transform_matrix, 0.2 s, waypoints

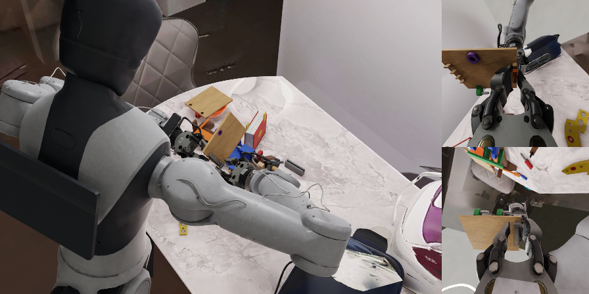R 314 -142 206, 35 85 -41, -88 14 -46, 29. L 300 -95 238, -24 -95 19, -88 13 -46, 7. Camera -613 -669 1398, 60 35 -72, 50 -87 0
right matrix: 0.335 -0.876 0.346 0.314 -0.517 0.136 0.845 -0.142 -0.788 -0.462 -0.407 0.206; gripper: 0.029
left matrix: -0.413 -0.878 -0.243 0.300 0.278 0.133 -0.951 -0.095 0.867 -0.460 0.189 0.238; gripper: 0.007

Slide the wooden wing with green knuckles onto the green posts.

right gripper: 0.000
left matrix: -0.412 -0.878 -0.243 0.300 0.279 0.133 -0.951 -0.095 0.867 -0.460 0.190 0.238; gripper: 0.000
